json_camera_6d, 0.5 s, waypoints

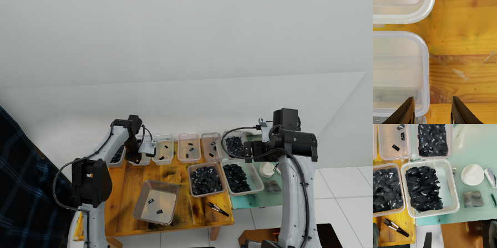R 261 104 672, 2 24 97, 100 -3 -2, 98. L -237 169 930, 3 65 76, 7 75 -65, 33. Camera 887, -3 -68 -74
{"right": {"position": [0.261, 0.104, 0.672], "rotation": [-0.022, -0.970, 0.240, 0.999, -0.027, -0.019], "gripper": 0.098}, "left": {"position": [-0.237, 0.169, 0.930], "rotation": [0.997, -0.068, 0.022, 0.065, 0.755, -0.653], "gripper": 0.033}}

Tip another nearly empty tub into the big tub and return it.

{"right": {"position": [0.261, 0.104, 0.672], "rotation": [-0.022, -0.970, 0.240, 0.999, -0.027, -0.018], "gripper": 0.098}, "left": {"position": [-0.177, 0.137, 0.911], "rotation": [0.993, -0.116, 0.001, 0.094, 0.800, -0.593], "gripper": 0.033}}
